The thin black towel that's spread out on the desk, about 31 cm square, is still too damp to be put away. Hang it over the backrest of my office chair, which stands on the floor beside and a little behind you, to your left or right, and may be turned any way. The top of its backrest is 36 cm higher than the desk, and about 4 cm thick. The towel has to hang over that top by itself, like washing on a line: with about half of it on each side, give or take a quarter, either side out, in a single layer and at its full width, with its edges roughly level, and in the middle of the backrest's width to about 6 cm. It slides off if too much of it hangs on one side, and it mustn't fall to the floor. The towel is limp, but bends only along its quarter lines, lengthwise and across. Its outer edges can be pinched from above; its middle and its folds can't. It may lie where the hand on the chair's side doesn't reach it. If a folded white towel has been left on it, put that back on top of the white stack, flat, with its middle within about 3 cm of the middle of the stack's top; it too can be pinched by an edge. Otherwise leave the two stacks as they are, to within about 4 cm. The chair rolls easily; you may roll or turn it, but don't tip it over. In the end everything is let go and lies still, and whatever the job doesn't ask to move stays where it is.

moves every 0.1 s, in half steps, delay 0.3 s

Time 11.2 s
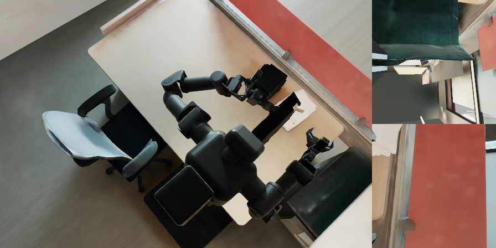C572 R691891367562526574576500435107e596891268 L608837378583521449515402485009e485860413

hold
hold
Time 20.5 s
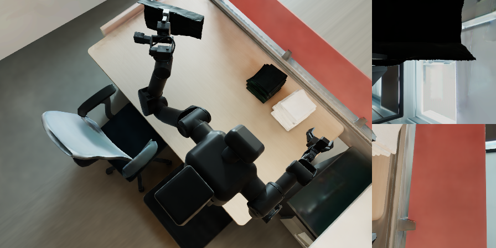C572 R691891367562526574576500435107e596891268 L476784480505503600501400503009e463862395

L427490490499476502491
L456494493499484502491
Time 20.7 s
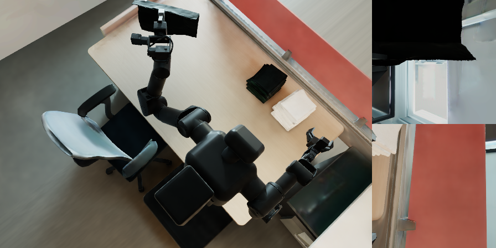C572 R691891367562526574576500435107e596891268 L472784479500503600500400503009e461861394

L457494492499484502491
L442492487499480502491
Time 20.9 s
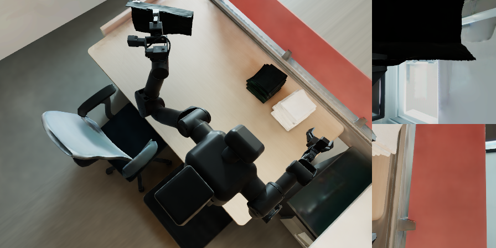C572 R691891367562526574576500435107e596891268 L464782478491503600500400503009e459860393

L429492484498478499491e478486486
L455496490498486499491e479486484
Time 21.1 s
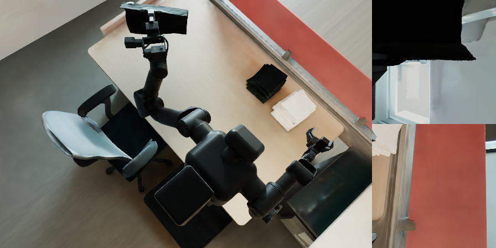C572 R691891367562526574576500435107e596891268 L460782477486503599500400503009e458859393

L455494488499484502491
L441492483499480502491
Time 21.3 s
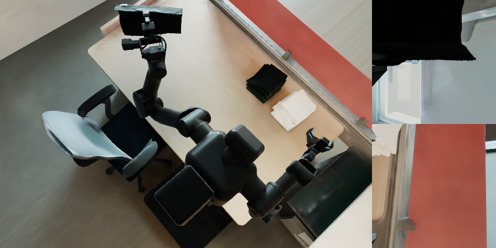C572 R691891367562526574576500435107e596891268 L453781475478503597499400503009e457858392

L430492479500478500491
L456496486499486502491
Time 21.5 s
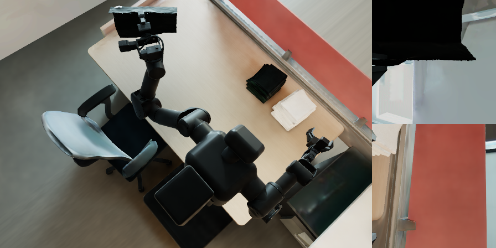C572 R691891367562526574576500435107e596891268 L449781474473504596499400504009e455857390

L458498485499486502491e483488486
L442496476500478500491e480486483
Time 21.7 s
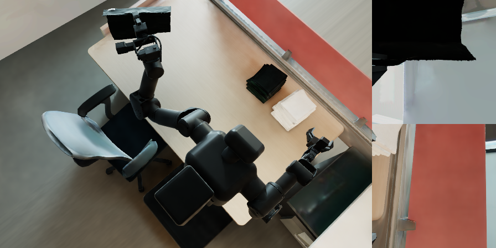C572 R691891367562526574576500435107e596891268 L440780471464503593499400503009e454856390

L433494471497474500491
L459496483497486500491
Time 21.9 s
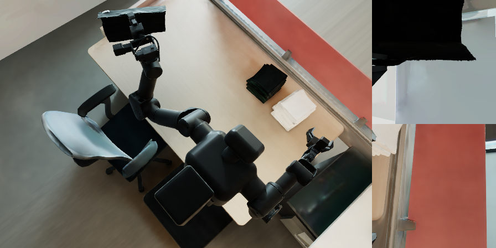C572 R691891367562526574576500435107e596891268 L437779470461503592499400503009e453856389

L460494482500486500491
L445496471500480500491
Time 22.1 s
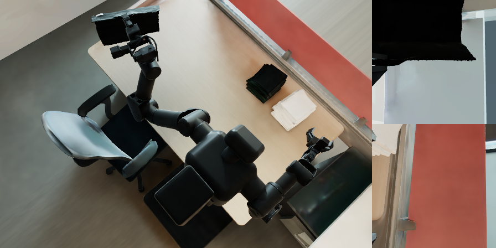C572 R691891367562526574576500435107e596891268 L429779466451504587498400504009e451855387

L437496466498476499491
L457498479497484500491e486490485
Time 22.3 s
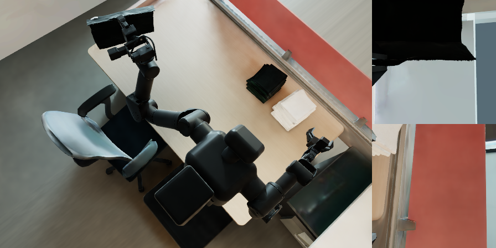C572 R691891367562526574576500435107e596891268 L426778465448504585498400503009e451854387

L462496477499486502491e486490483
L449496467499480502491
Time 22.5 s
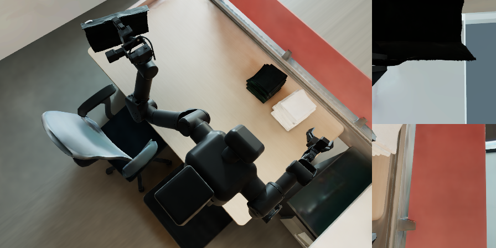C572 R691891367562526574576500435107e596891268 L420778461440504580497400504009e450854386

L438498459498476499491
L460500476498486499491
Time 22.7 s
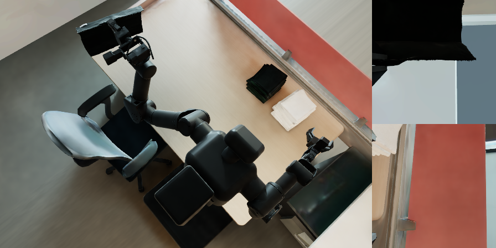C572 R691891367562526574576500435107e596891268 L416777459437504577498400504009e449853385

L461498474500486500491
L451496462499480502491
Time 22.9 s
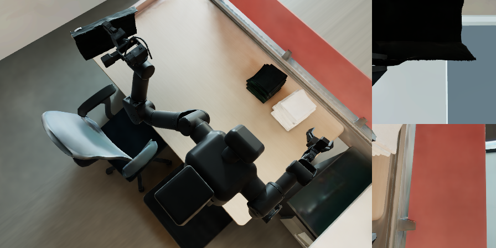C572 R691891367562526574576500435107e596891268 L410777455430504571497400503009e448852383

L441498455498476499491
L464500471498484499491
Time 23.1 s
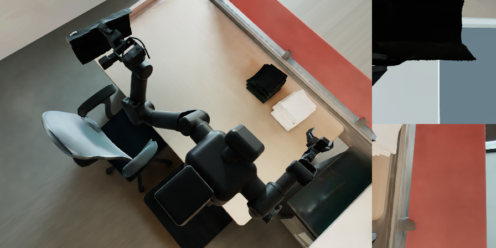C572 R691891367562526574576500435107e596891268 L406777452427504568497400503009e448852383

L467498471498486499491
L453498459497480500491
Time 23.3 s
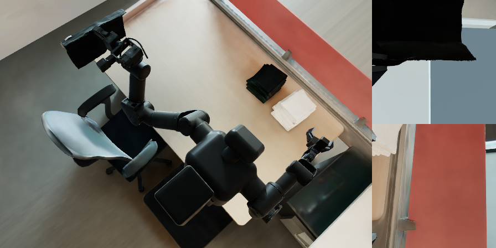C572 R691891367562526574576500435107e596891268 L400777447421505561497400503009e447852382

L445498450500476500491
L465500470500486500491
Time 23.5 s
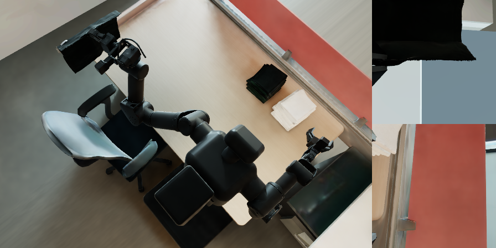C572 R691891367562526574576500435107e596891268 L396776443417505556496400503009e446851381

L467500468498486499491
L457498455497480500491
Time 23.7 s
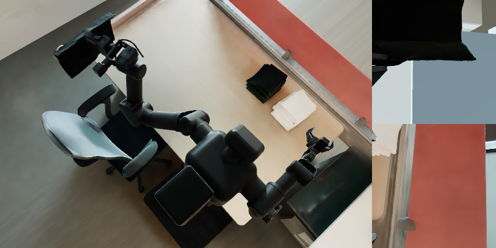C572 R691891367562526574576500435107e596891268 L391776439413505550496400503009e446851381

L449498446498476499491
L468500467500486500491
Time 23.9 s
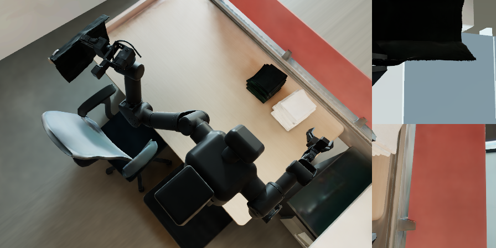C572 R691891367562526574576500435107e596891268 L388776436411505546495400503009e446851380

L471500467500486500491
L461498450498480499491e503500508
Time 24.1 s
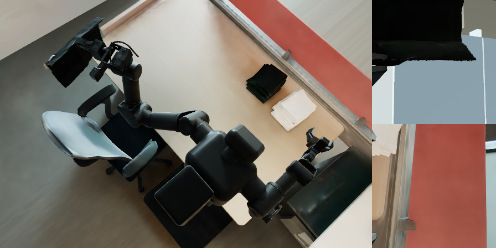C572 R691891367562526574576500435107e596891268 L383776430408506538495400503009e445850379

L455498442498476499491e504500511
L472500465501486498491
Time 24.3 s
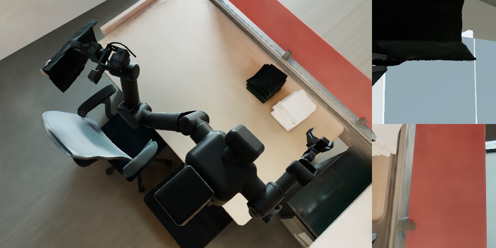C572 R691891367562526574576500435107e596891268 L380776427406505534495400502009e445850379

L473502464500486497491
L466500447498480499491
